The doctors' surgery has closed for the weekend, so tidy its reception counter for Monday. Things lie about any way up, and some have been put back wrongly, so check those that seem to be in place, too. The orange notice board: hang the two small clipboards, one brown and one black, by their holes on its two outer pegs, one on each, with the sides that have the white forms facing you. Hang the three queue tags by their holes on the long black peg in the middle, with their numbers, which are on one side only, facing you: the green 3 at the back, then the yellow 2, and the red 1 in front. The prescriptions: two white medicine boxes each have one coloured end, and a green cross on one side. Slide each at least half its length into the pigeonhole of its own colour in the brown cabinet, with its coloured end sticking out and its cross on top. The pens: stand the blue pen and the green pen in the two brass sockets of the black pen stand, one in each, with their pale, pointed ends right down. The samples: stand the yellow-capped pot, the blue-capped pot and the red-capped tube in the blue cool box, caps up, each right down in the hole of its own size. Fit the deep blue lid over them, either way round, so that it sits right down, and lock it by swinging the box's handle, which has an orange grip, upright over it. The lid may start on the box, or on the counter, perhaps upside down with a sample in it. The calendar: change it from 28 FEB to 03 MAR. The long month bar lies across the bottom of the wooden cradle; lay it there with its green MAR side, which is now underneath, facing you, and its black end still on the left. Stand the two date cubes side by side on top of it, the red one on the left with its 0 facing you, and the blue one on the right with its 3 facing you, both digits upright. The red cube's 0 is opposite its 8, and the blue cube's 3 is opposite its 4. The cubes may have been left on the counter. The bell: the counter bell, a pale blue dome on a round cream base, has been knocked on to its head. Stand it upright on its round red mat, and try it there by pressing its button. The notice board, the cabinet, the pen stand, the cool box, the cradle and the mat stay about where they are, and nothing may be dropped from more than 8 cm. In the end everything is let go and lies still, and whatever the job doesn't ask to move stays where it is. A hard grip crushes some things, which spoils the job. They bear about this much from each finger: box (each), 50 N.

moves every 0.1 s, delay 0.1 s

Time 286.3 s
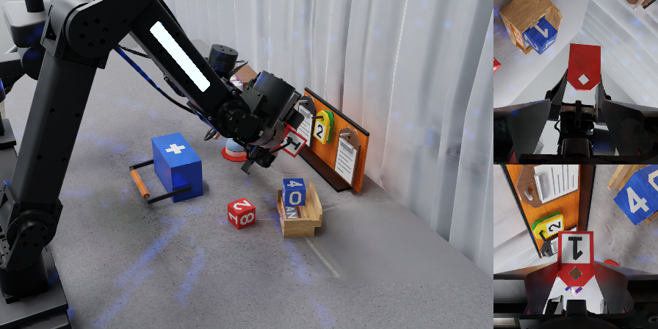C532 R517614461535553577443577473043 L505610466555512417563429532055

R501501505503506504490 L469494503505492506493
R501501505504507505490 L467494503505492507495
R501502505504509506490 L467495503506492506494
R502502506505511506490 L465499502507492507495
R502503507506511507490 L463500502507492507500
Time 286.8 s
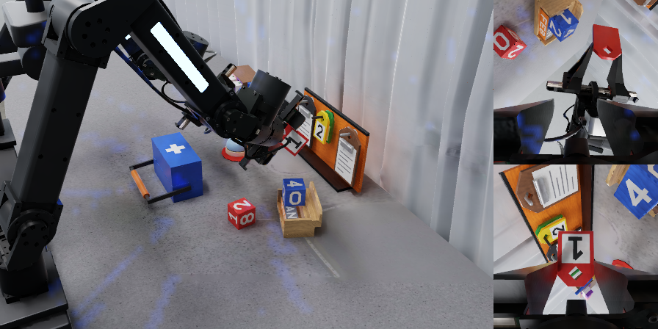C532 R518614463540551576436575483043 L490607466562524425567434534045

R501502505504508505490 L476499502505495505500
R502501504504508505490 L476500501505495505489
R502502505505510506490 L469502501506494506489
R502502507506511507490 L462501500507493507493
R502501505504508505490 L475500501505495505500
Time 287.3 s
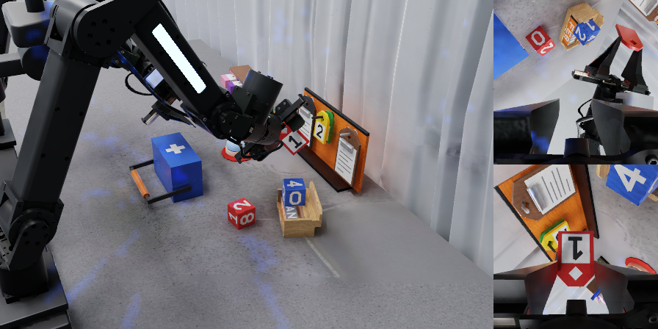C532 R519614466546549574429570498043 L474608466566537434571439537034

R502501505504508505490 L476504501505495505500
R504500506505510505490 L470508502506495506500
R503500507506511506490 L463509501506494507500
R502499505504508504490 L476506501505496505500
R503499505505508504490 L480513501505497504500
